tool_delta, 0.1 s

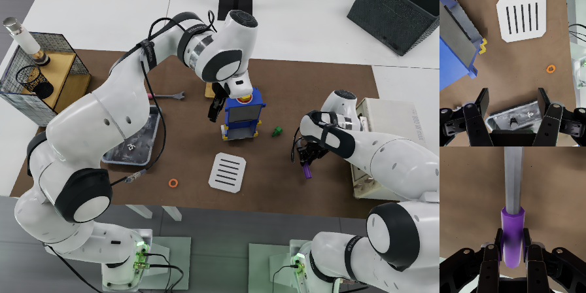R 367 996 382, -12 94 -31, 97 18 16, 26. L 0 742 462, -17 98 -11, -37 -16 -92, 66. Camera 1045, 1 91 41, 100 -1 0

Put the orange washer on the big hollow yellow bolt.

R515506517502502497475 L480539546498496478501
